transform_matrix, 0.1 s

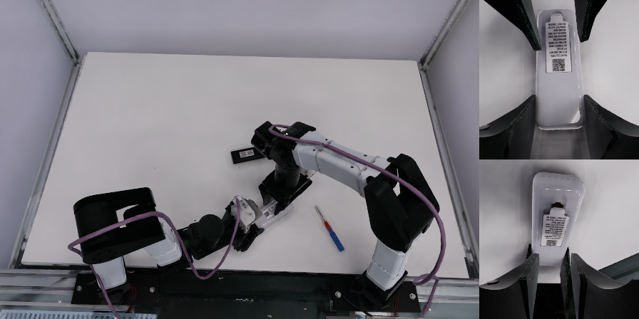R 205 -68 59, -4 -2 -100, -71 -71 4, 34. L 171 -23 19, 54 -78 -31, -82 -57 -1, 47. Camera -163 6 945, 49 1 -87, 2 -100 0
right matrix: 0.706 -0.708 -0.038 0.205 -0.709 -0.705 -0.022 -0.068 -0.011 0.042 -0.999 0.059; gripper: 0.034
left matrix: 0.173 -0.823 0.542 0.171 -0.263 -0.568 -0.780 -0.023 0.949 -0.008 -0.315 0.019; gripper: 0.047

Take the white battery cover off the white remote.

right matrix: 0.606 -0.795 0.017 0.216 -0.796 -0.606 0.012 -0.078 0.001 -0.020 -1.000 0.073; gripper: 0.033
left matrix: 0.172 -0.823 0.541 0.172 -0.262 -0.568 -0.780 -0.024 0.949 -0.008 -0.314 0.019; gripper: 0.031
